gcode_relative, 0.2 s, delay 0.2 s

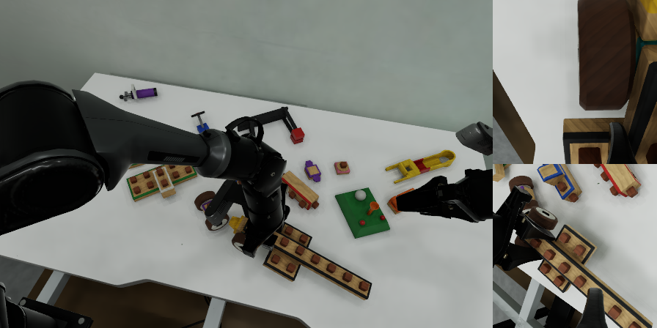R 288 -235 223, 14 62 -77, 34 -76 -56, 61. L 246 -23 88, -7 -19 -98, 96 -27 -2, 31. Camera 21 -22 643, 56 12 -82, 21 -98 0

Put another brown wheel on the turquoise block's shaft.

T1 G91 G1 X0.0 Y0.0 Z0.0 A0.0 B0.0 C0.0 S61.3
T2 G91 G1 X-1.0 Y0.5 Z-6.3 A0.2 B0.1 C0.1 S0.0
